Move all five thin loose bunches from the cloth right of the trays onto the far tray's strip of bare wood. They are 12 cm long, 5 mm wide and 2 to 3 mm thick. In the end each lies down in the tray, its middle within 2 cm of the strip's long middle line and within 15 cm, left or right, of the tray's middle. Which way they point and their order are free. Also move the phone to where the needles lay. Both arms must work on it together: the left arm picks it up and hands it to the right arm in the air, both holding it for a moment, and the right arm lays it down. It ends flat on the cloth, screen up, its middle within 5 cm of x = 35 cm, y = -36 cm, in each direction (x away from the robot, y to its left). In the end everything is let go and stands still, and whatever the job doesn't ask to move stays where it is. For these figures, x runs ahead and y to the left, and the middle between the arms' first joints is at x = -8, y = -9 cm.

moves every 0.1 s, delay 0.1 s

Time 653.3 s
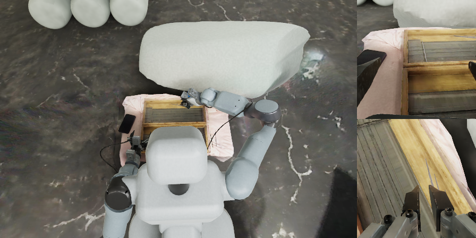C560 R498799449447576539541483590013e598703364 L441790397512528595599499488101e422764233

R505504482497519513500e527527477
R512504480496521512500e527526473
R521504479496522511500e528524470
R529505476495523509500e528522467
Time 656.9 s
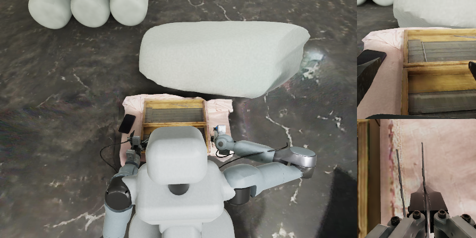C560 R556823397501586550600500499003e629724319 L441790397512528595599499488101e422764233

R502489498
R500471502
R497456507
R496467508
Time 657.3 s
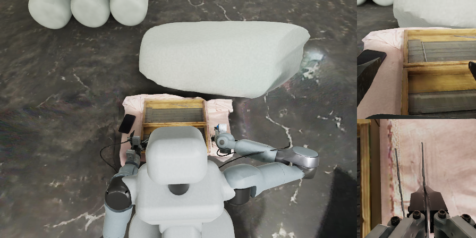C560 R557817396502588548600499499003e630721318 L441790397512528595599499488101e422764233

R496486505
R499498501
R499498501
R499498501
R499498501
R499498501
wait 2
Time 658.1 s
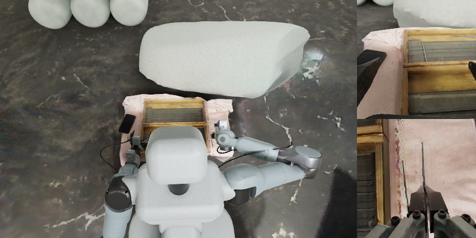C560 R556811397501587549600499499003e630719318 L441790397512528595599499488101e422764234

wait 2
R493500506500495499497 L494503504496501501500
R487499512501490498497 L488506508491502502500
R482499518501489498497 L482503513491502502500
R481500518501489498497 L481502515492501502500
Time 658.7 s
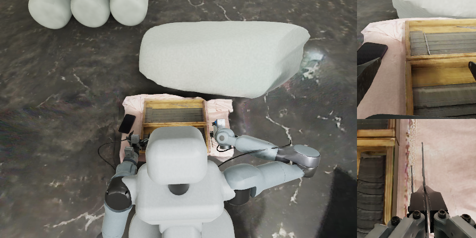C560 R552810401497587550600498509003e629720320 L438793398514537592599499486101e418766237

R479500520501488498497 L480505515491501503500e470506528
R480501519500489498497 L480506515490502503500e464503531
R480500520500489498497 L479506515491502503500
R480500520501489497497 L478506516491501502500
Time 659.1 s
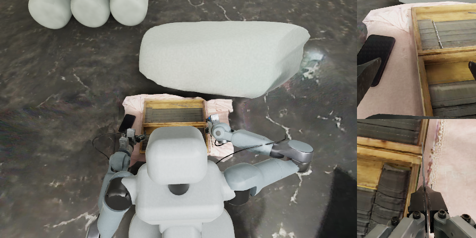C560 R543809408491586549597495526003e626723327 L431797403515550585599500483101e406767249

R481501520501489497497e489493524 L479507515490502502500e438477537
R480501519500488498497e489488526 L478506516491502503500e421458541
R482500521501488497497 L478509513490502505500
R482501521501489497497 L480511512489502504500
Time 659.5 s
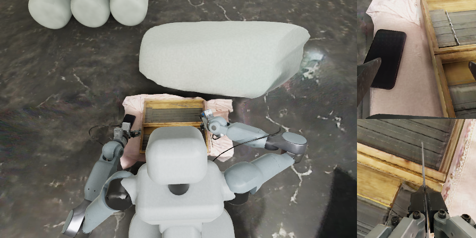C560 R534809416485586548590492542003e621721336 L423800408515562577598499481101e385758263

R480502519501489498497 L480509514490502503500e454454542
R481502520501489498497e485482526 L478509515490502503500e461453542
R481502520500488498497e484477529 L477510514490502504500
R483500522501488497497 L477510514490502504500
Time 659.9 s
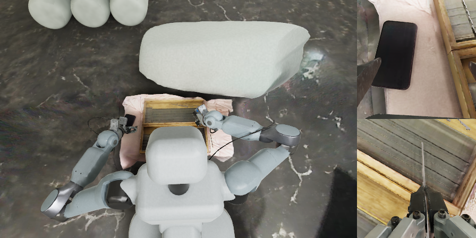C560 R524809424478586546582490557003e616718345 L416804413515574566598499478101e368740280

R484501522502489497497 L478510514490502503500e480455541
R482503520502489498497e481482524 L476508515490501503500e484453542
R482503520502489498497e479477525 L477507514490501503500
R484502523502488497497 L480506513490502503500
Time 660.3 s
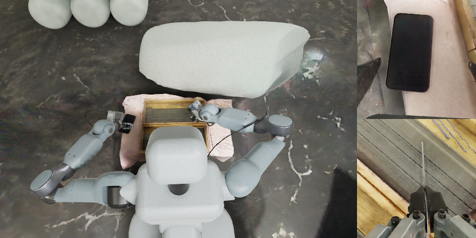C560 R515808432472586544570487570003e609712354 L409808417515583554597499475101e361724295

R483502522502488498497 L486503508494501502500
R483503522502489498497 L490500504498500502500e499484512
R483503522502489498497e471477522 L496500500
R482503522502489498497e468474523
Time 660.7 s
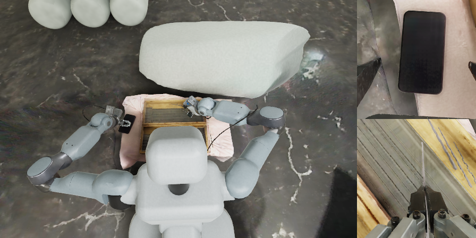C560 R506809439466585540556484581003e601707362 L405809420514587548597499474101e360715304

R485502524503489497497
R485503523502489497497
R483503522502489498497 Le499493504
R483502524503489498497e468491515 Le499491504
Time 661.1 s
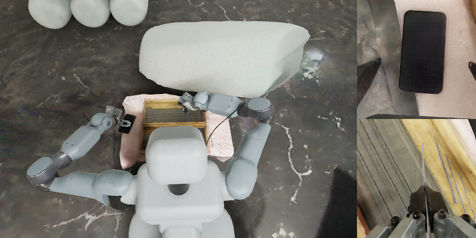C560 R498809447461585536541481589003e589701370 L405809420514587548597499474101e360715304

R484504523502489498497e466493514
R484503524503488498497
R489507522503491498497
R492513518501494498497
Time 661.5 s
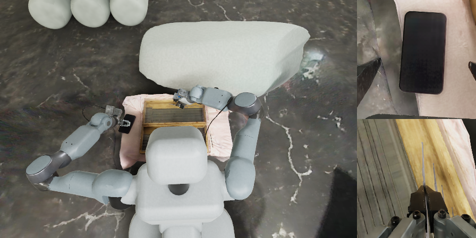C560 R489809455456584531524478594003e577700375 L405809420513587548597499474101e360713305

R496518511
R498517510 Le500492504
R501518506 Le500491504
R500517504
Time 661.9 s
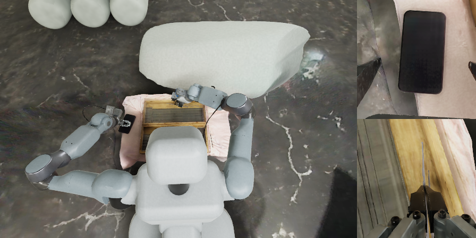C560 R486815459456585530520477595003e570704377 L405809420513587548597499474101e359712305

R501511502500501500514
R501505501500500500506e502508499
R501501501e504506499
R501500501
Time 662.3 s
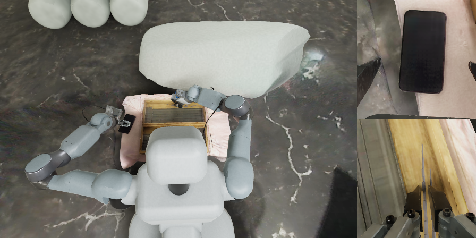C560 R486818460456585530520477595010e568707377 L405809420513587547597499474101e359711306

R502493500 Le500492504
R503487500 Le500492504
R505474497501500500505
R505469493501500500505
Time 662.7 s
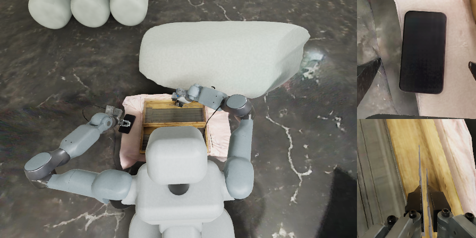C560 R487814460456585530521477595009e571705376 L405809420513587548597500474101e359709307

R503470493
R502476491
R503480492
R503483493 Le500493504
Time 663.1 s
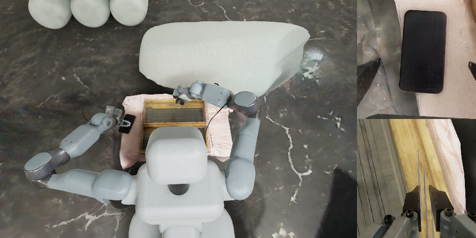C560 R490804457456585530521477595012e577698375 L405809420513587548597500474101e359709307

R502486495 Le500492504
R502490496
R501491497
R501492497
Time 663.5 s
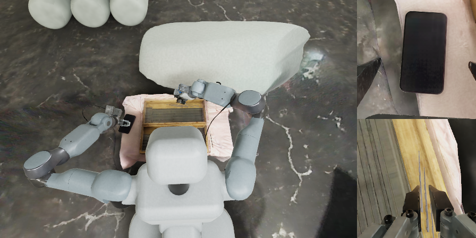C560 R491799455456585530521477595012e580694373 L404808420513587548597500474101e359707307

R501492498
R502492498
R501492498
R500495499 Le500493504
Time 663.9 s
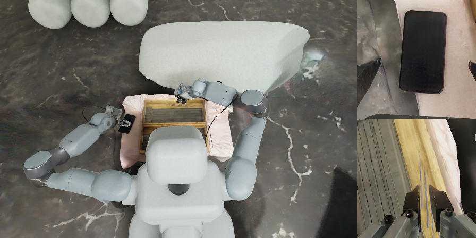C560 R492796454456585530521477595012e582692373 L404809420513587548597499474101e359707307

R499498499e498495500 Le500494504
Re497496501
hold
hold
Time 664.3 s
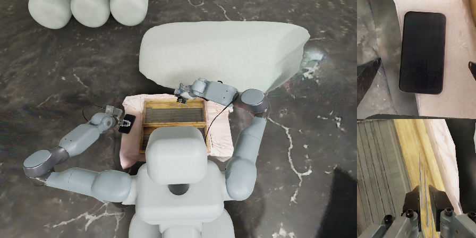C560 R492795454456584530521477595012e582691372 L405808420513587548597499474101e359705308

hold
hold
hold
hold
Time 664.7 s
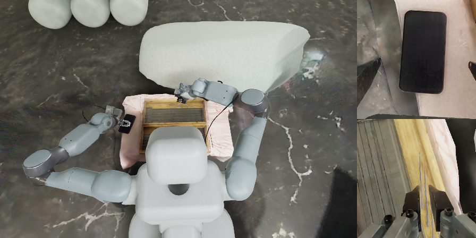C560 R492795454456584530521477595012e582691372 L405809420513587548597499474101e359705308

hold
R499501499e500501500
R498503497499502503500e505505499
R497506493499505506500e511510496
R499510489499508508500e519514493
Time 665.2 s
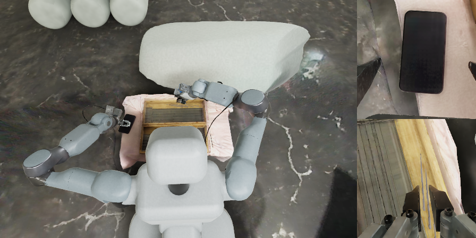C560 R491796453454583531523477595012e583692372 L405809420513587548597499474101e359705308

R499511483498510510500e524518490
R501511480498513512500e528521487
R506511478498516512500e531523483
R511511475496518512500e533524479
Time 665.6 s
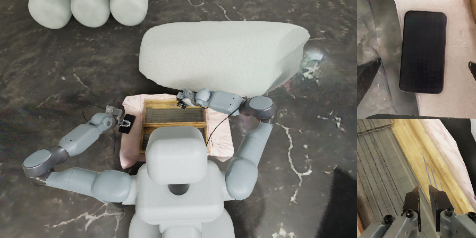C560 R492800449449576540543483589012e593700367 L405809420513587548597499474101e359705308

R516509473495520512500e534524475
R525508472495522510500e535523471
R532509468495523508500e535521468
R538509464494523506500e534519465
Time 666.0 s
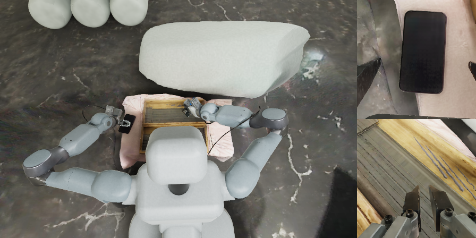C560 R503804439453571552570495571012e606709357 L405809420513587548597499474101e359705308

R543509459492524504500e532515463
R547508456492524502500e529512463
R547508453492522500500e527508463
R547507450491520498500e524505464
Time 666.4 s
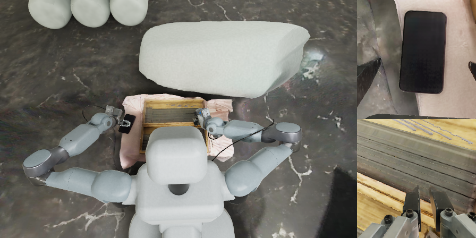C560 R523809424470576558591503542012e619714342 L405809420513587548597499474101e359705308

R544505450491517497500e521502466
R539503452492515497500e517500469
R535501456492513496500e514499473
R528500462493510496500e511498479
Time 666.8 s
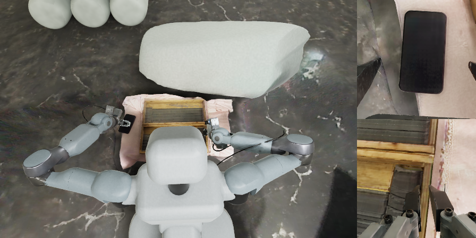C560 R541811404489584554599502517012e626715329 L405809420513587548597499474101e359705308

R520498473496507497500e508497484
R511499483497504499500e505498490
R504499493e502499496
R502499499
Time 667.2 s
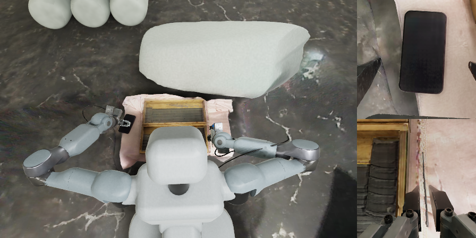C560 R548811394496587549600499508012e629715324 L405809420513587548597499474101e359705308

hold
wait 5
R500506501
R500513501
R501521501500499499500
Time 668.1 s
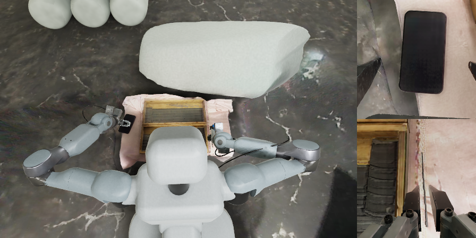C560 R549812394496587549600500508012e629715324 L405809420513587548597499474101e359705308

R502525500
R502523499
R502519499
R501516499
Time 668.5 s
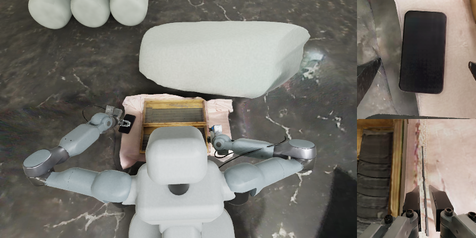C560 R549819395496587550600499509012e628718325 L405809420513587548597499474101e359705308

R501514499
R501509498500500500487
R501505499500500500487
R502504498499500500493
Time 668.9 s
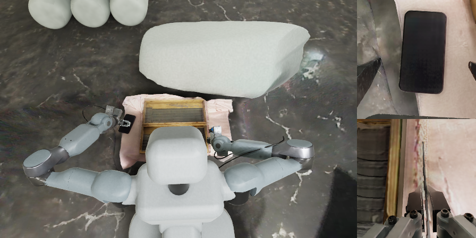C560 R548822395496586550600499509005e627719326 L405809420513587548597499474101e359705308

R502503498
R502496498
R502489498
R499472502
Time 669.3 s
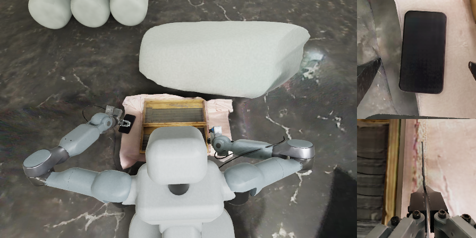C560 R549822394496587549600499509004e628718326 L405809420513587548597499474101e359705308

R496457506
R496468507
R497487504
hold
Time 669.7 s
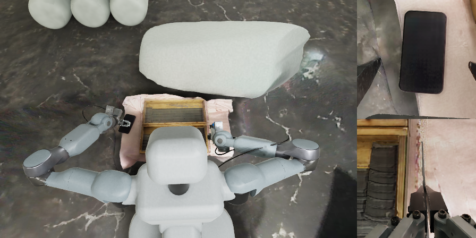C560 R548811396496587549600499509004e629715324 L405809420513587548597499474101e360705308

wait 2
R493500506500495499497 L501509503500501500494
R486499512501491498497 L502517506500502500494
R480498519502489498497 L500524503499502500492
R479499520501489498497 L498525502499502501495
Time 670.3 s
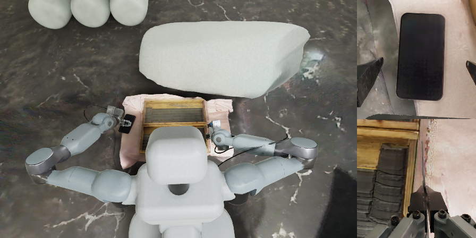C560 R545810399493587549598498518004e628715327 L406812422515587548596499472096e360706311

R479499521501489498497 L498521500
R479498522501489499497 L499518499
R478498522501490499497 L498517499
R479498523502490498497 L498517498
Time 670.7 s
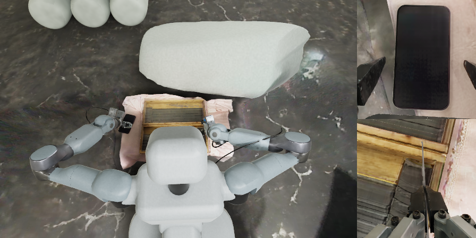C560 R535810406487587548594495534004e624716335 L406819423515587547596500471092e361708314

R478498523502489498497 L498516498
R479499523501490498497e485490525 L498516498e503499508
R479499522501490498497e483485527 L498510498499499500460e502497507
R480499522501489497497 L497503499499499500460
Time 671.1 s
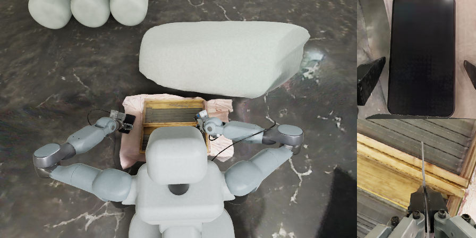C560 R526809414482586547588493548004e618716343 L406825422515587547596499471088e362709317

R481500522501489497497 L497500501500500501460
R480500522501490498497 L498501499500500500460
R480501522501490498497e479480525 L499501499500500500460
R480501522501489498497e476474526 L498501499500500500460
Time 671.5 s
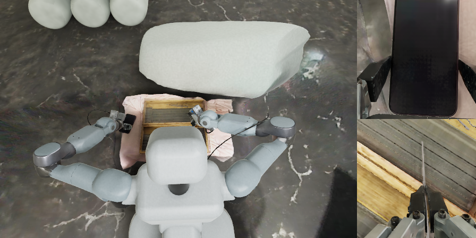C560 R517809422476586544579490561004e611712352 L406825422515587547596499471078e362708317

R482499524502489498497 L499493499
R482500524503490498497 L499486499
R481502522502490498497e475482520 L501478502
R480502521502489498497e471477521 L503473504e497488494
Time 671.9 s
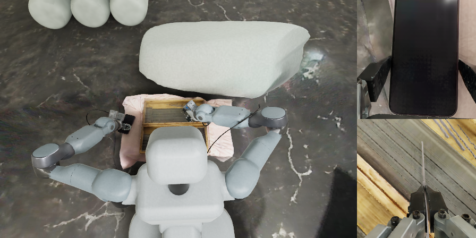C560 R507809431471586542567487573004e602705361 L405823421514588546596499471078e362707316

R482500524503489498497 L502471505e497488494
R482501523502489498497 L502472503
R481502523502490498497e470486516 L502475502
R481501524503490499497e468484516 L503476503
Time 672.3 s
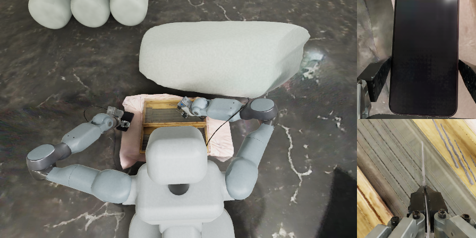C560 R498809438466585539554484583004e592700368 L405814421515588546596499471078e361704313

R482501523503489498497 L503484504
R483502524502489498497 L503492504
R480501524502490499497 L502496502
R482501525503490498497 L502497502e501493503
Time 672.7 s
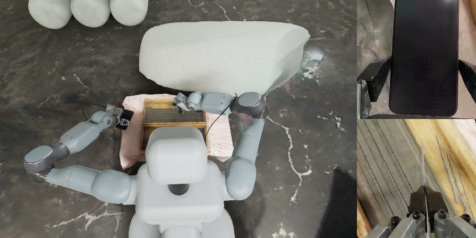C560 R489809446460585535540481590004e579696374 L405809421515587546596499471078e360703312

R482504522502489498497e468502509 L501497502e501492504
R481504522502489499497
R486507522503492498497
R490512519502494498497
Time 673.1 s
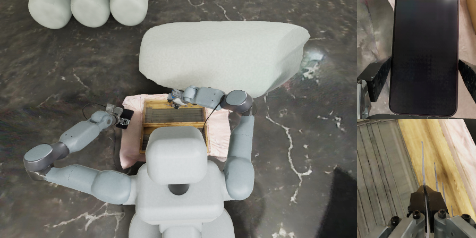C560 R480810455456584531525478594004e568697377 L405808422515587547596499471078e360701312

R493515512501497499497
R497516510
R499517507e495521500 Le501492504
R498517504e496522499 Le501491505
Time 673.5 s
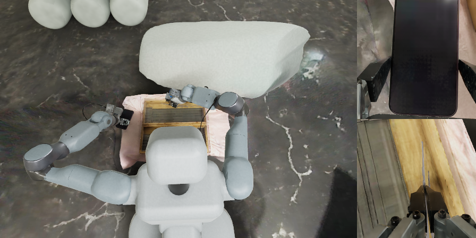C560 R477815459456584531520476595004e561702378 L405809422515587547596499471078e360701312

R498509502499501501514
R499502502499500501506
R499498501
R499498500
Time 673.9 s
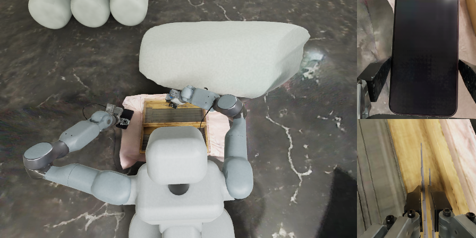C560 R477818460456585530521477595010e561707378 L405809422515587547596499471078e361699313

R499492499
R501485499e511496499 Le502491505
R503473497501500500505e519489498 Le502491505
R503468492500500500505
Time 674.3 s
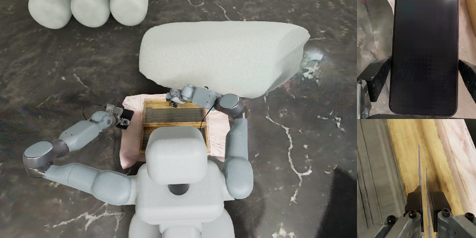C560 R478815460456585530521477595009e563705378 L406809422515587547596499471078e361697314

R501469492
R501475492
R504481492
R503484493
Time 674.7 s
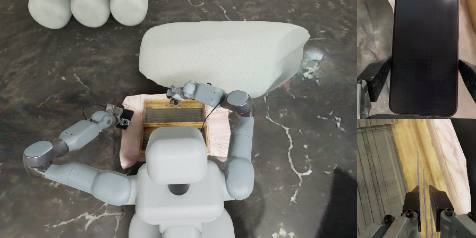C560 R480804457457585530521477595013e570698377 L405809422515587547596499471078e361697314

R502487494 Le502492505
R501489495 Le502491505
R501491496
R500492497
